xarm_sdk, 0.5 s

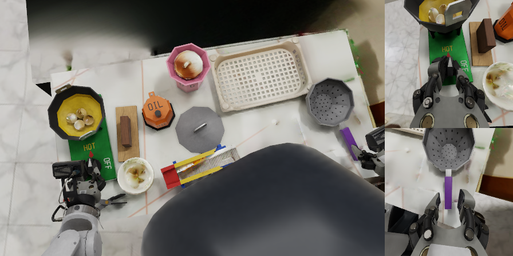R 120 -466 62, 72 3 -69, 3 -100 0, 43. L 396 225 47, 78 -28 -56, -34 -94 0, 14. Camera 181 19 1011, 19 -9 -98, -44 -90 0
right.set_servo_cartesian([120.0, -466.5, 62.5, -179.9, -46.2, 1.9])
right.set_gripper_position(304)
left.set_servo_cartesian([396.3, 225.2, 47.3, 179.9, -55.6, -19.8])
left.set_gripper_position(101)

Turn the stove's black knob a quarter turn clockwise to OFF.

right.set_servo_cartesian([120.0, -466.5, 62.5, -180.0, -46.3, 2.0])
right.set_gripper_position(310)
left.set_servo_cartesian([395.2, 226.4, 46.3, 180.5, -55.3, -42.1])
left.set_gripper_position(0)
